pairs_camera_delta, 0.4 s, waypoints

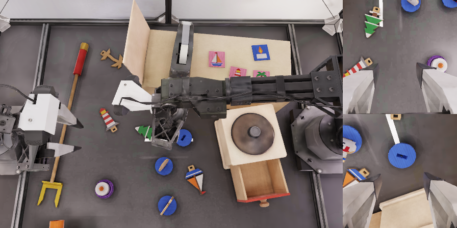R 4 22 659, 1 30 95, 27 -92 28, 44. L -199 48 553, 55 24 80, 0 96 -29, 40. Camera 795, 1 -30 -95

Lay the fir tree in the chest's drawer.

R: position x=-36 y=+27 z=+84 rotation rx=+0.0 ry=+0.4 rz=+2.4 grip=-1 | L: rotation rx=+0.0 ry=+0.0 rz=+0.1 grip=+1
